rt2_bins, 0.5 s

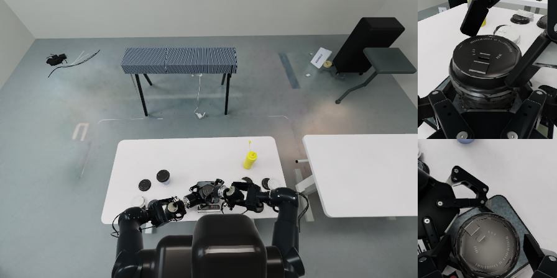R 348 -5 114, 29 49 -82, 86 -50 0, 86. L 345 -6 65, 44 -78 -44, -87 -50 0, 84. Camera 56 4 1252, 49 -1 -87, -2 -100 1

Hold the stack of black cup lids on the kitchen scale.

0 118 113 131 144 118 128 0 117 146 132 130 131 131 0
